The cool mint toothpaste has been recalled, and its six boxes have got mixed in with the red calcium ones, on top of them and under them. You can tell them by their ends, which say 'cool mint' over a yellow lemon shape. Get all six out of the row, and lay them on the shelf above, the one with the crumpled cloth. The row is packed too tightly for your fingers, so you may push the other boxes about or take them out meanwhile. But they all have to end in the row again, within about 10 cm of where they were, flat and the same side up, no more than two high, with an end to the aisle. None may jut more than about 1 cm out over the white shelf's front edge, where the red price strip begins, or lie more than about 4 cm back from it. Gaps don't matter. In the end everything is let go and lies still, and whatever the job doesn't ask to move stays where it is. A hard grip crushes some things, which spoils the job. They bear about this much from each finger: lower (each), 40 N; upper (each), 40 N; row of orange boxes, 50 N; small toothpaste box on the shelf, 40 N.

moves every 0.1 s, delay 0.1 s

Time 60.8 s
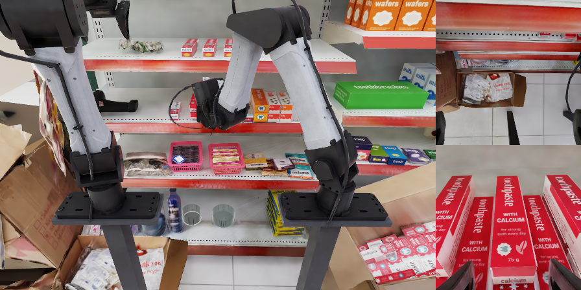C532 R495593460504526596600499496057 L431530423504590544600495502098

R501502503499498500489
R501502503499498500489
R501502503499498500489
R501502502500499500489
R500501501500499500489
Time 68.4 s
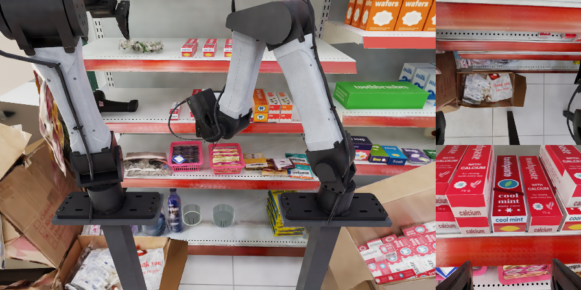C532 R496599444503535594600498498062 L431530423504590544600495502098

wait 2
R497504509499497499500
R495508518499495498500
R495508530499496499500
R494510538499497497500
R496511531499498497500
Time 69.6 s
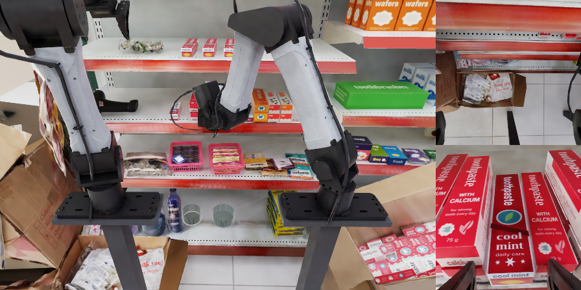C532 R496597457501534594600502498055 L431530423504590544600495502098

R498512503498499496489
R498512503498499496489
R499511502499500497489
R500508501499500498489
R500504500499500499489
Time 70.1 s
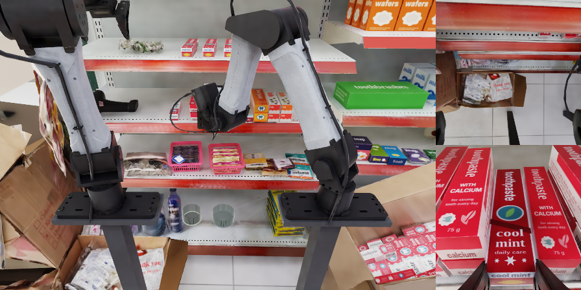C532 R495599458502534594600500498035 L431530423504590544600495502098

R501504499499500499489
R501504499499500499489
R501504499499500499494
R504499492501502499494
R506493486503504500494
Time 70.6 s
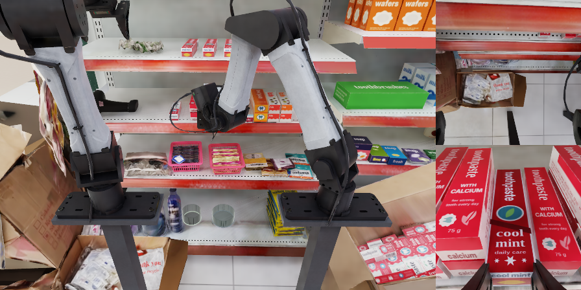C532 R495599458502534594600500498033 L431530423504590544600495502098

R509479467503505501504
R510464451502507503500
R507447437503507506500
R506433435507508511500
R508426435510509515500
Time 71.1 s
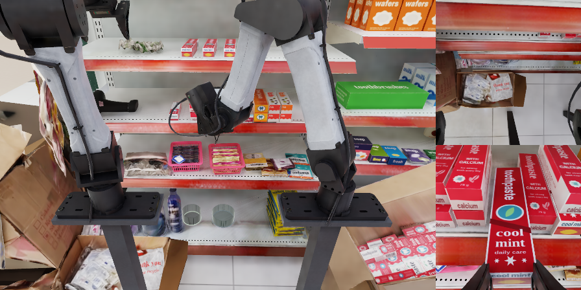C532 R497595441504540592600491499033 L431530423504590544600495502098

R510426435511509516500
R525435438510506514500
R537442442509504513500
R551444456507502509500
R555444468506499506500
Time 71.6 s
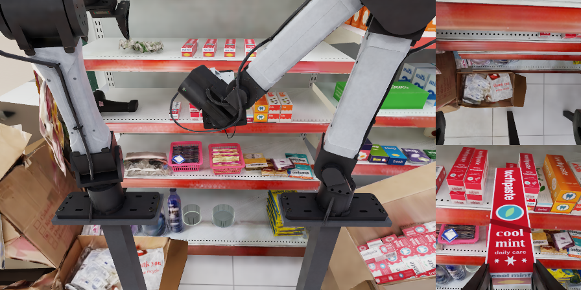C532 R507574411503541591599489502033 L431530423504590544600495502098

R555438484505498505500
R552437494504496502500
R544436503504497503500
R536431509504497505500
R526440509506501507500
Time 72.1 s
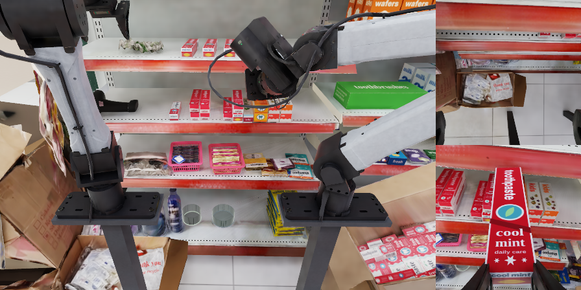C532 R529550409501539592600493502033 L431530423504590544600495502098

R521453507506503507500
R511473502505502505500
R507482500504501505500
R504485498504500505500
R504485498504501506500
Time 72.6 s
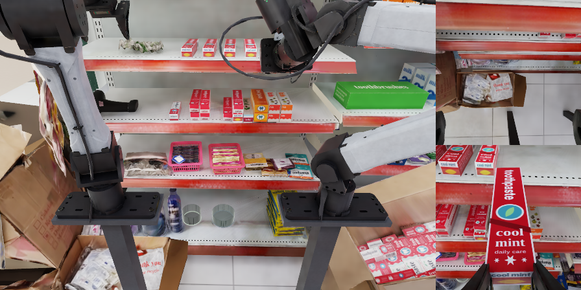C532 R533542411502538593600495500033 L431530423504590544600495502098

R504484498505501506500
R504483498505501506500
R503487499504501505500
R502490500503501504500
R501496500
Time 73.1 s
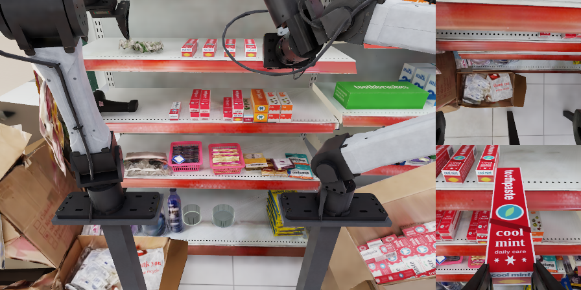C532 R534539410501535594600498500033 L431530423504590544600495502098

R502498500
R501499500
hold
hold
hold
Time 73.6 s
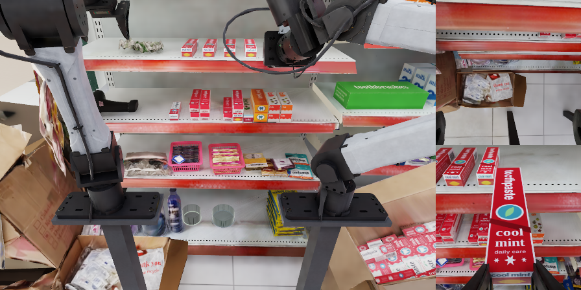C532 R534538410501534594600500500033 L431530423504590544600495502098

hold
hold
hold
R486503509497490497500
R473505517493479494500
R475506540493478493500
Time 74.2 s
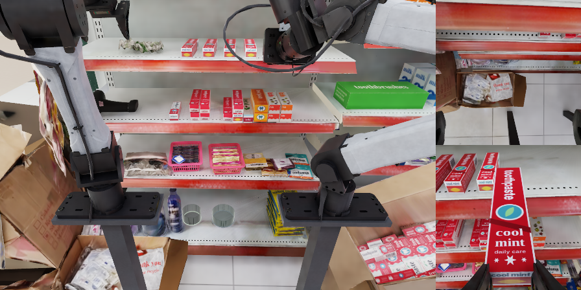C532 R534537413499533594600502501033 L431530423504590544600495502098

R478505558494479494500
R491503573497487496500
R499502579497492497500
R503503577498497498500
R504504574498499499500
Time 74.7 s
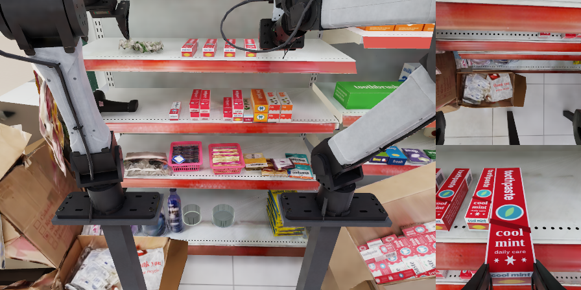C532 R536537442499536593600499501033 L431530423504590544600495502098

R502509553500499500500
R501518535500500500500
R498525515
R497528506498498499500
R498527500496497499500
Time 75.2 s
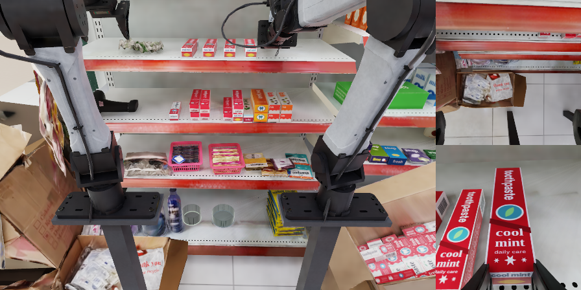C532 R538540461504532595600501496033 L431530423504590544600495502098

R498526499495497498500
R498520499496497499500
R497518498496497499500
R497518498496497499500
R497518498496497499500
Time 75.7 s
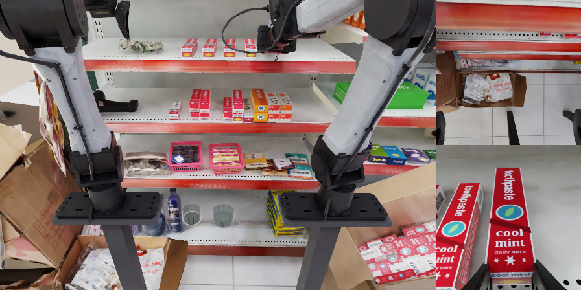C532 R538543461504533594600500496033 L431530423504590544600495502098

R497518499496497499517
R497518499496497499517
R497518498496497498511
R498519498495497498500
R498520498494497498500
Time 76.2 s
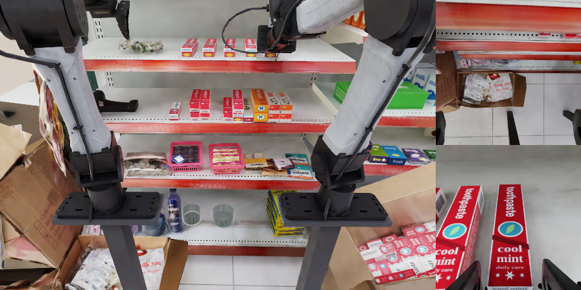C532 R538542461504532595600501496049 L431530423504590544600495502098

R498521498494497498500
R497518498495497498500
R497513498496497499500
R497506499498498499500
R498502499
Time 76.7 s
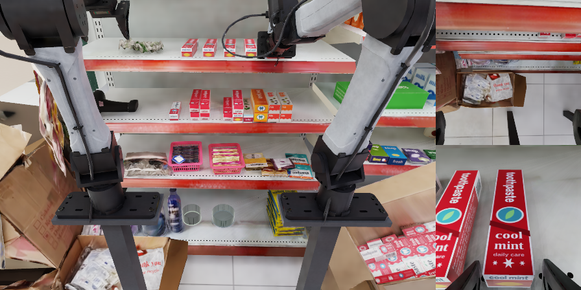C532 R538547461503536593600499497049 L431530423504590544600495502098

hold
hold
hold
hold
R502499489500501500500
R505498478501503500500
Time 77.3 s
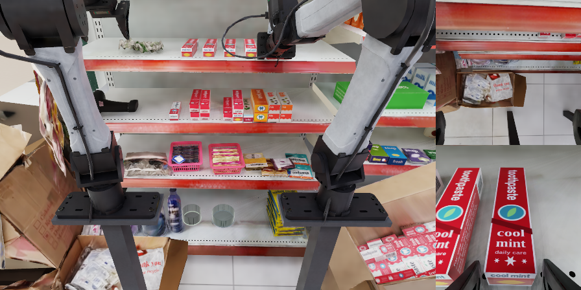C532 R538549460503537593600498497049 L431530423504590544600495502098

R506495459503505501500
R504489446506507502500
R495507449506508502514
R487524460506509503514
R477548476503508503506
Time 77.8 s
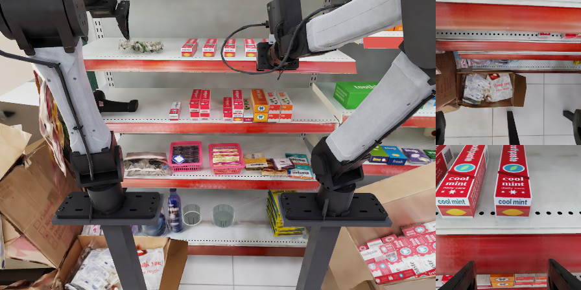C532 R535552443503536593600497498059 L431530423504590544600495502098

R472559486502507502500
R469566496501506500500
R469570500500504498500
R475563506502503498500
R481557510504502498500
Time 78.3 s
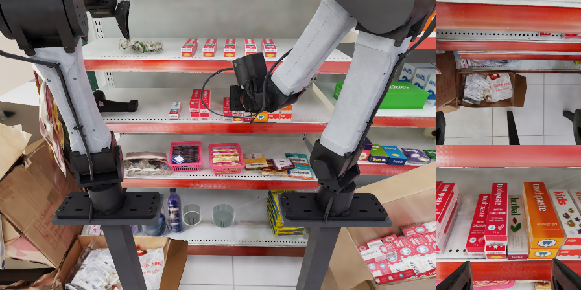C532 R517581440500532595600498500062 L431530423504590544600495502098

R491541510505503499500
R497529509504503499500
R499510507504503500500
R500500505503503500500
R500493506503503501500
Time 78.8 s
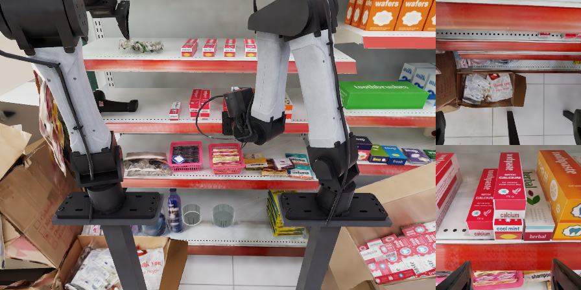C532 R515595442501530596600498500062 L431530423504590544600495502098

R499491506503503501500
R499491506503503501500
R499491506504503501500
R500493504503502501500
R500496502
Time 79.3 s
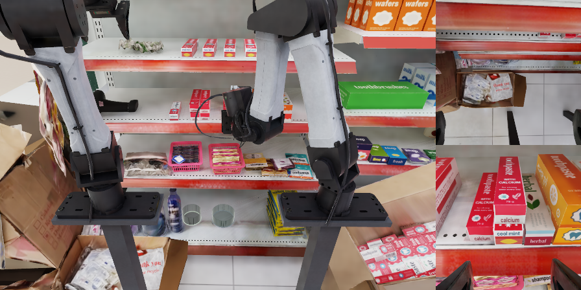C532 R515594444502528596600498498062 L431530423504590544600495502098

hold
hold
hold
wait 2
R497501511498498500500
R494502522497496500500
